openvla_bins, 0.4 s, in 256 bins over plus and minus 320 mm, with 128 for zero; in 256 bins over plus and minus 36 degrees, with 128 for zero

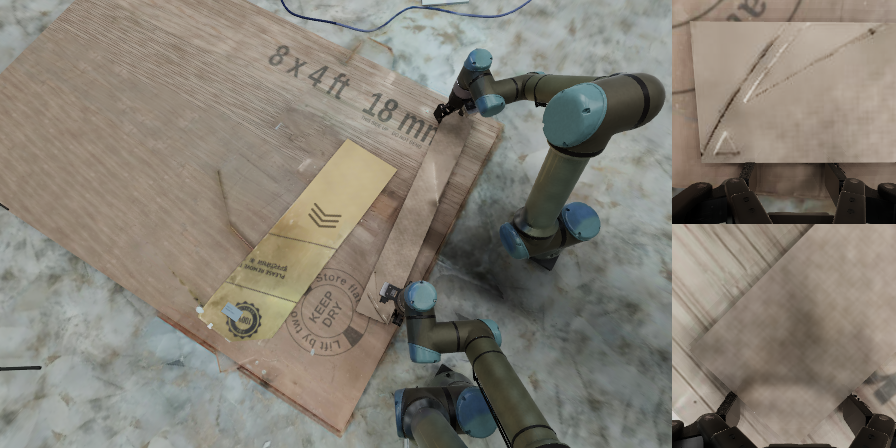R 436 -408 1377, 0 28 96, -94 32 -10, 88. L 210 266 1171, 0 28 96, 44 -86 25, 61. Camera 1212, 0 -28 -96

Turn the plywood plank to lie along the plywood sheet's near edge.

131 131 127 128 130 134 254 123 129 128 127 130 133 179
